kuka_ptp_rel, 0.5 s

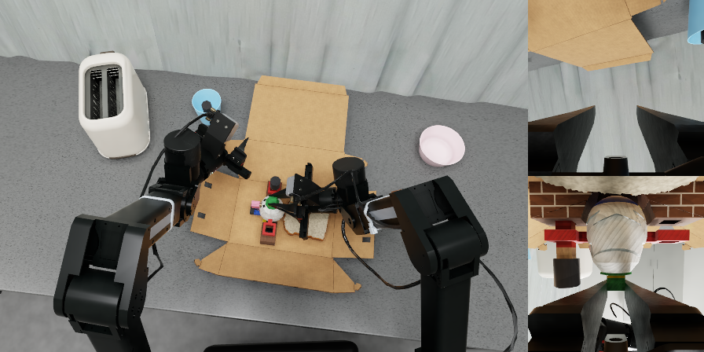R joints 17 128 55 34 -58 -36, 368 16 100, 13 93 -34, -99 14 0, 18. L joints -11 110 55 31 23 15, 485 98 191, 74 -53 -41, 60 80 5, 45. Camera 60 52 956, 40 -2 -92, -2 -100 1

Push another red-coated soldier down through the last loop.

R: GRIP(0.0)
L: PTP_REL {A1 -8.71, A2 12.47, A3 5.10, A4 11.39, A5 -38.11, A6 -16.77}
L: GRIP(46.2)
